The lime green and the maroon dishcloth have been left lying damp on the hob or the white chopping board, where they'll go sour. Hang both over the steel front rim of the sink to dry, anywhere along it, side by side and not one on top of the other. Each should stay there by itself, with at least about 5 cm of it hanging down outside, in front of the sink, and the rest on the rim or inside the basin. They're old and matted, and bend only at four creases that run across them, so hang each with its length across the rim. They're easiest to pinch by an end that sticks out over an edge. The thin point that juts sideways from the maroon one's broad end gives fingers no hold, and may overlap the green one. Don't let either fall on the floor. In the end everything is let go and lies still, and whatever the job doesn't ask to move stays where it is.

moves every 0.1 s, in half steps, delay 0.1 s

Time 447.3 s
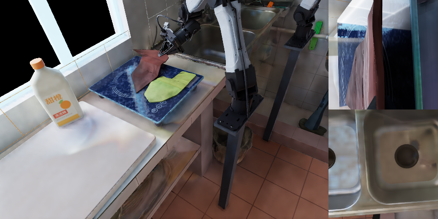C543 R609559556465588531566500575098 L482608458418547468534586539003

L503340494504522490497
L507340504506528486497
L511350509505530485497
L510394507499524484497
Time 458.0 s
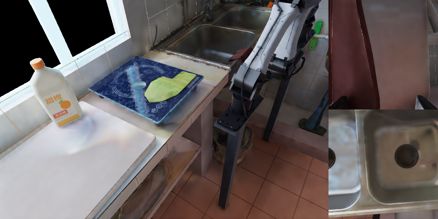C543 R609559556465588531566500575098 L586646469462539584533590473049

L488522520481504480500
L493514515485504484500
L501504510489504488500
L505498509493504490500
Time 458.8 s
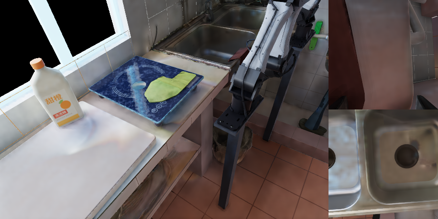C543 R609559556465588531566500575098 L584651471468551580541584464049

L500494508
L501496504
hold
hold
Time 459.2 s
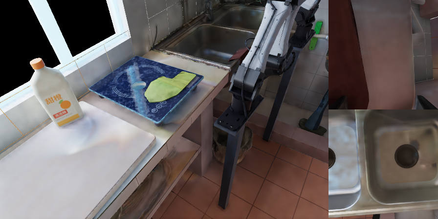C543 R609559556465588531566500575098 L584650471468552580542583463049

hold
L503498503
L503498503
L504498504
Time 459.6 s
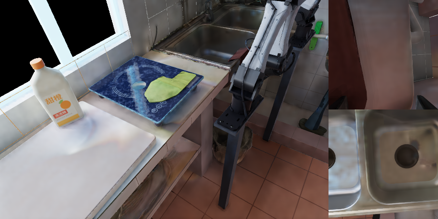C543 R609559556465588531566500575098 L583650471468552579542583462049

L513490496
L523482489
L533452477497498494500
L540428467496494490500
L526394464488488481500
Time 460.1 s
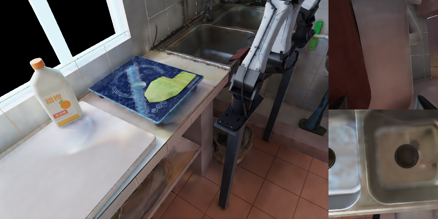C543 R609559556465588531566500575098 L587646470470554579543582461049

L505380462481482477500
L473386457472472471500
L456402451467466468500
L431438442467450462510
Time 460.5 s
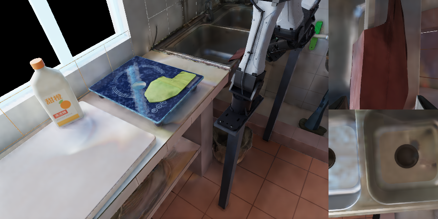C543 R609559556465588531566500575098 L592619468476561576563569464049

L417462436470438457510
L406480430477424450514
L404482431484414443509
L408476436492408436513
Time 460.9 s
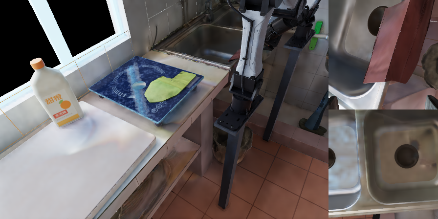C543 R609559556465588531566500575098 L580611462472572563584551479065

L414472438496406435509
L418468443497404433514
L421468443497404433510
L424468443497406433513
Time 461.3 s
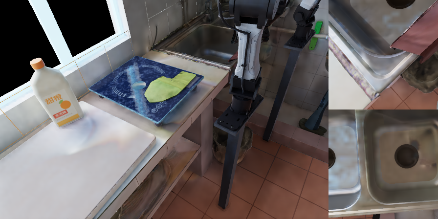C543 R609559556465588531566500575098 L563603454471583548594516529085

L425470442497406433508
L426478443494406439509
L426486446491406445505
L425500447486404453500
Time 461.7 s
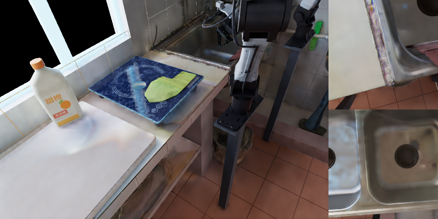C543 R609559556465588531566500575098 L550598448476589539573490567096

L421510449481402460500
L416514450478400463500
L415520451475398465500
L416522453475398465500
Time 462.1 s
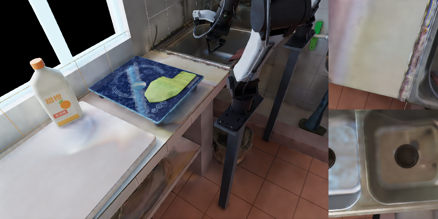C543 R609559556465588531566500575098 L531597441477595520519484597097

L418522454475398465500
L423530454481398466500
L432540454485398464500
L449554455494404467500
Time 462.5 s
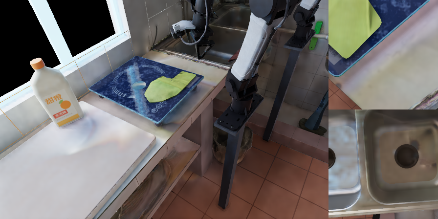C543 R609559556465588531566500575098 L515601434486599503463492593097

L460562461501410469500
L478554474502430476500
L490554484502448479500
L503544494500470483500
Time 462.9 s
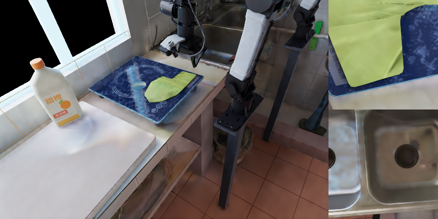C543 R609559556465588531566500575098 L507606428494600501430495571097

L507534499498482486500
L510528499495490489500
L510528496495494489500
L510526496493496490500
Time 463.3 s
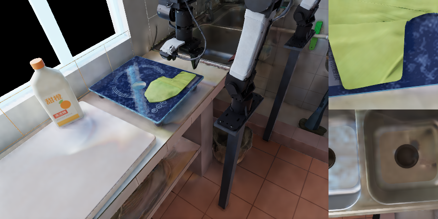C543 R609559556465588531566500575098 L507607429496600503426495567097

L511526495493496490500
L510522493495496491500
L509514495496498493500
L504506499
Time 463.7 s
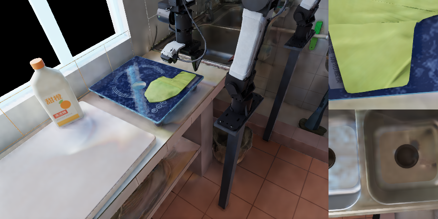C543 R609559556465588531566500575098 L508610428499600501425499566097

hold
hold
hold
hold
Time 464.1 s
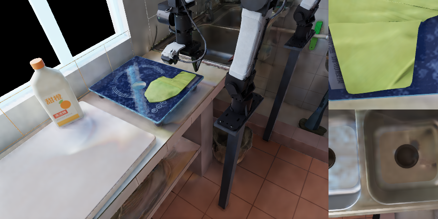C543 R609559556465588531566500575098 L508610428500600500425500566097

L500506497
L502512496500498500500
L504528496500496500494
L504538496500494500494
L500542500501496501493
L496542504
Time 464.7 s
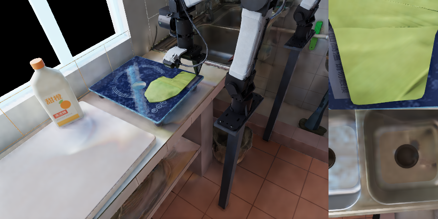C543 R609559556465588531566500575098 L509615427502600499424502564091

L493536507
L493530507
L493518507
L494512506
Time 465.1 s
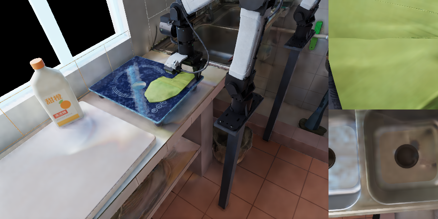C543 R609559556465588531566500575098 L510620427502600499423502564089

L496510504503498503460
L496510504503498503460
L501510499500498500460
L503510497499500499460
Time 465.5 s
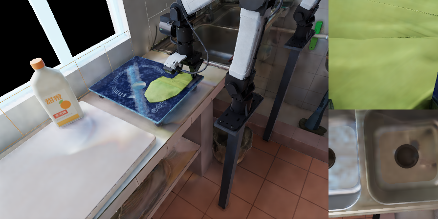C543 R609559556465588531566500575098 L509620428500600500423500564066

L501510499500500500460
L501510499500500500460
L501494499499500501490
L501480499
L503440500494502506490
L504398502494506511490
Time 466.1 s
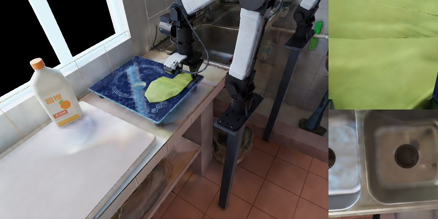C543 R609559556465588531566500575098 L509620427500600500423500563065

L508354506494514520490
L516330502494524528490
L523332492491528531490
L523344484488528531490
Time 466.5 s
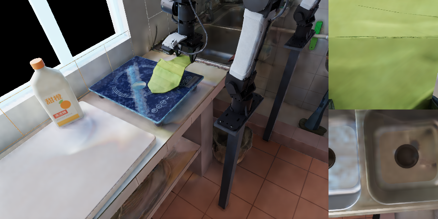C543 R609559556465588531566500575098 L509601433491600503428492569065

L520382475485522525490
L515412472485516519490
L509446469486510514490
L505464473490508512490
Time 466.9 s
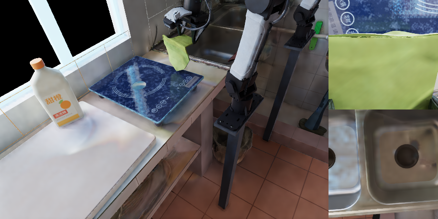C543 R609559556465588531566500575098 L511585434482598502436487576065

L502474479493506510490
L499476484496506510490
L499476487498506510490
L497476489498506510490
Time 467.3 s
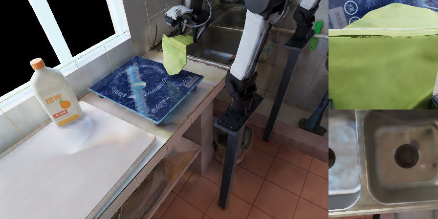C543 R609559556465588531566500575098 L512584432481598499436489576065

L497476491500506508490
L497480494501504507490
L499490496
hold
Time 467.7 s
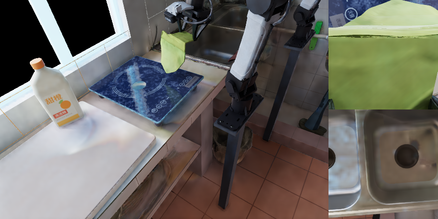C543 R609559556465588531566500575098 L511581431478597499438486577065

hold
L500502503
L500502503
L500502503
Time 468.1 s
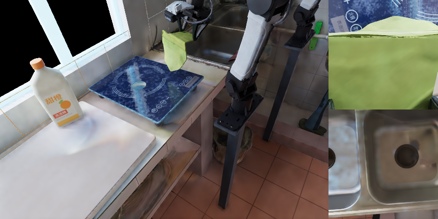C543 R609559556465588531566500575098 L511580430477597499439486578065

hold
hold
hold
hold
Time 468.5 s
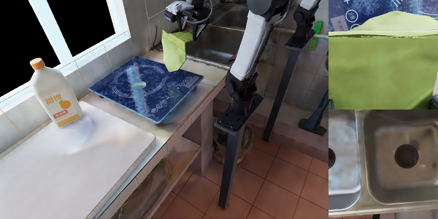C543 R609559556465588531566500575098 L512580430477597499439486578065

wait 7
L508502512500506500490
L515504519500514500490
L536506540499534501490
L550508558497548503490
L565510577496564504490
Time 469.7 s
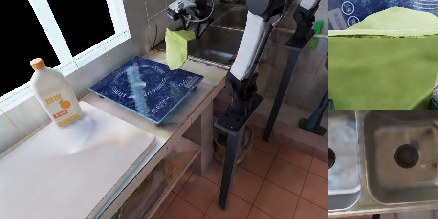C543 R609559556465588531566500575098 L518580435477597502451487586065

L569512587496572504490
L567512594497576506490
L568510598501578507490
L572514602504578507490
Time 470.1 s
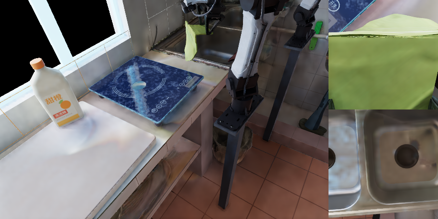C543 R609559556465588531566500575098 L530583446478597506484490598065

L577520604506580506490
L581526608507580504490
L585532610508582503490
L592534614510580502490
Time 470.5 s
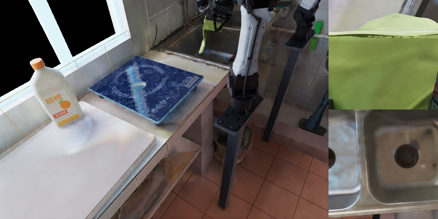C543 R609559556465588531566500575098 L543587459480597513525492596065

L598536617513578499490
L602540621513564496490
L604544624513550496490
L609550629513532493490
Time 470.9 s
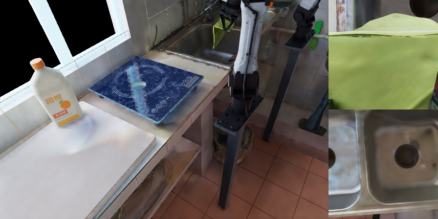C543 R609559556465588531566500575098 L558594473486597520559492581065

L611554629513518493490
L612558626512508492490
L612560623512502492490
L606564609507496493490
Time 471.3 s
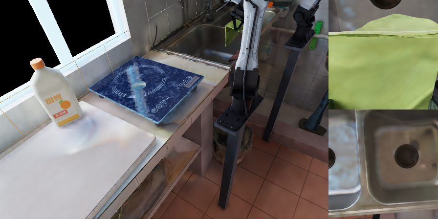C543 R609559556465588531566500575098 L576604491489597523569490572065

L601568594504492496490
L589572556496488501490
L577578520486488505490
L566574476476486509490
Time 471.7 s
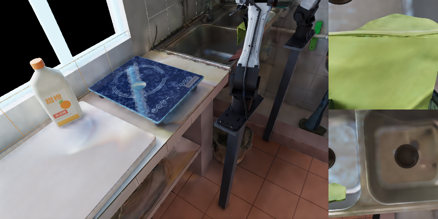C543 R609559556465588531566500575098 L594614506492596526569486571065

L559570452471486511490
L551558438473486509490
L548548432474488505490
L540542440479490501490
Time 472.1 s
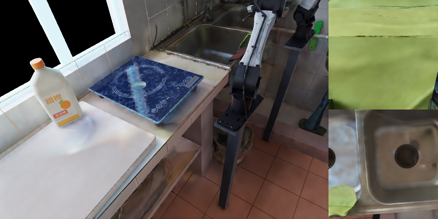C543 R609559556465588531566500575098 L608623500489598516568496573065

L534540448482490498490
L524544461486490497490
L514554468486492497490
L508562473487494498490
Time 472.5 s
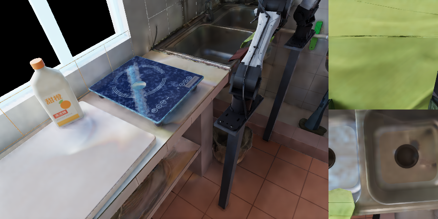C543 R609559556465588531566500575098 L613625495489599512567498575065

L507554485492494497490
L507542493496494496490
L507536496497496497490
L506530494496496498490
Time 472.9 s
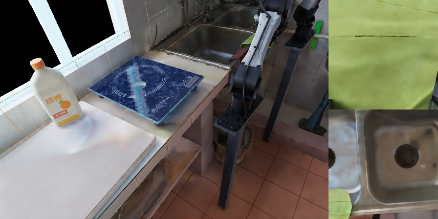C543 R609559556465588531566500575098 L613630493489599509566501575065

L504526493496496498490
L504524493496496498490
L503524494496496498490
L502526493496496498490
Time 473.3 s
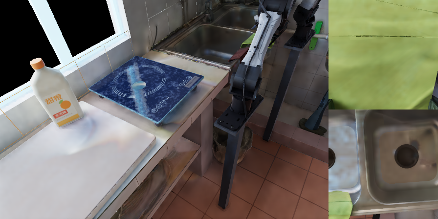C543 R609559556465588531566500575098 L613630494489599510566500575065

L502524493496496498490
L500524492494498500490
L500516494
L502514496
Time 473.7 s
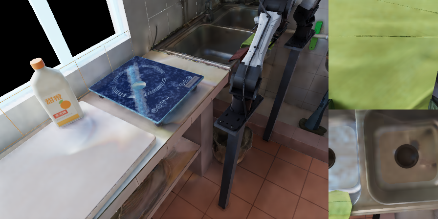C543 R609559556465588531566500575098 L614632493489599509565500576065

L499512496
L500508497
hold
hold
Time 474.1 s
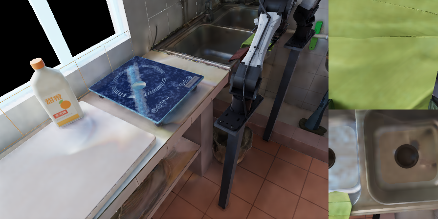C543 R609559556465588531566500575098 L614633493489599508565501576065

hold
hold
hold
hold
L500496500500500500534
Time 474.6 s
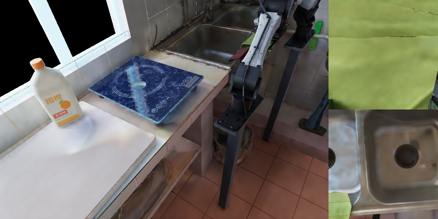C543 R609559556465588531566500575098 L614634493489599507565501576065

L500496500500500500534
L500496500500500500529
hold
hold
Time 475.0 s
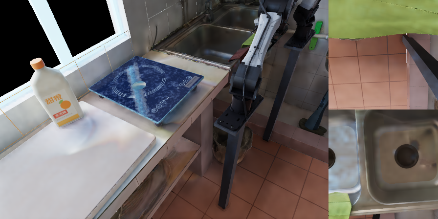C543 R609559556465588531566500575098 L614634493489599507565501576098

hold
hold
L497482500
L496468498
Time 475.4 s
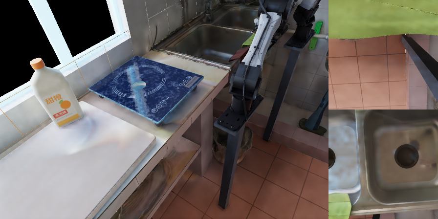C543 R609559556465588531566500575098 L614633493490599508565501576098

L487432493501500501500
L478402482504498504500
L449378463512498510500
L428348453525496512500
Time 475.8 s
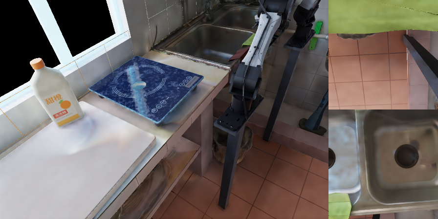C543 R609559556465588531566500575098 L613628492488599506565503576098

L400332441535496514500
L391336446544496514500
L378380448539496512500
L370418447531496512500
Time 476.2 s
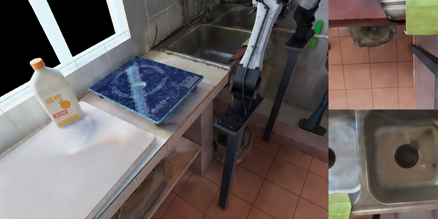C543 R609559556465588531566500575098 L598604477482597516564499577098

L358446444520496512500
L348454448517496512500
L347454444515498510500
L349456437514502509500
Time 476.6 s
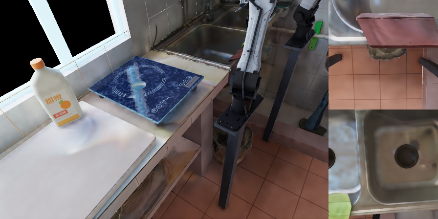C543 R609559556465588531566500575098 L579600466477596517561501579098

L357460437512504510500
L364464439510506510500
L395474456510508510500
L422482467507508510500
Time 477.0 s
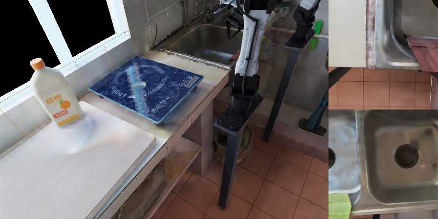C543 R609559556465588531566500575098 L557594456475595518558500581098

L455490482505510509500
L472494491505508509500
L482494495507506507500
L483494497508504506500
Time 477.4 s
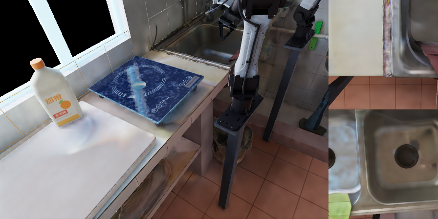C543 R609559556465588531566500575098 L552593453474595518561501579098

L483494497508502506500
L483494497508502506500
L484490501508500506500
L487492504507500504500
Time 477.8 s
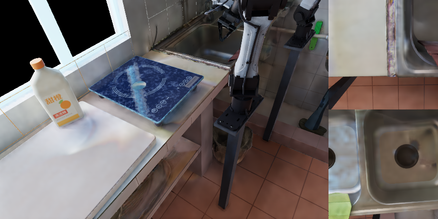C543 R609559556465588531566500575098 L551593451473594519562502579098

L493496507506500503500
L497500506
hold
hold
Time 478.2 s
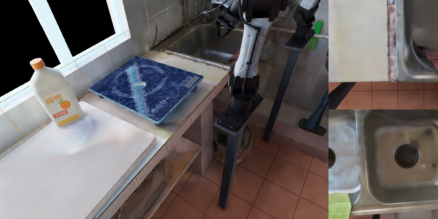C543 R609559556465588531566500575098 L549592452471593521562501578098

hold
hold
hold
hold
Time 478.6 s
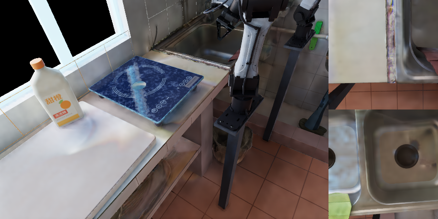C543 R609559556465588531566500575098 L549592452471593522562501578098

hold
hold
hold
hold
